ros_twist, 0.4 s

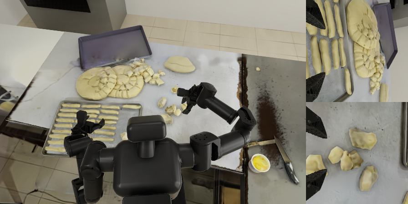R 440 -253 88, 3 34 -94, 100 -9 0, 73. L 374 337 169, 78 -21 -60, -27 -96 -1, 95. Camera -200 -35 1274, 51 -1 -86, -6 -100 -3

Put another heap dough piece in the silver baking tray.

right_twist: {linear: {x: 0.006, y: 0.010, z: -0.026}, angular: {x: 0.00, y: -0.01, z: -0.06}}
right_gripper: {position: 0.073}
left_twist: {linear: {x: 0.000, y: 0.000, z: 0.000}, angular: {x: 0.00, y: 0.00, z: 0.00}}
left_gripper: {position: 0.095}
